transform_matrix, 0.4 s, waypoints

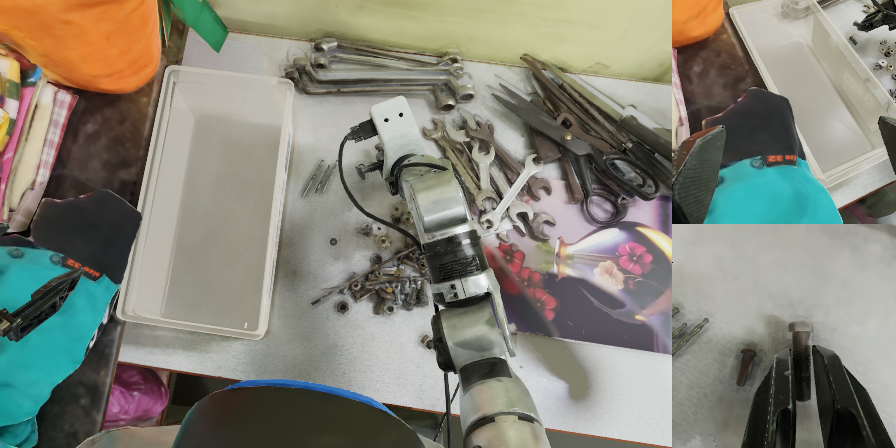R 398 -29 26, 52 29 -81, 49 -87 0, 10. L 158 279 263, 74 -33 -59, -37 -93 5, 82. Camera 98 -2 722, 26 4 -96, 14 -99 0
right matrix: 0.702 0.488 0.519 0.398 0.394 -0.873 0.287 -0.029 0.593 0.004 -0.805 0.026; gripper: 0.010
left matrix: 0.565 -0.374 0.735 0.158 -0.189 -0.926 -0.326 0.279 0.803 0.046 -0.594 0.263; gripper: 0.082

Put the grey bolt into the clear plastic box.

right matrix: 0.700 0.485 0.524 0.400 0.386 -0.874 0.294 -0.028 0.601 -0.003 -0.799 0.031; gripper: 0.000
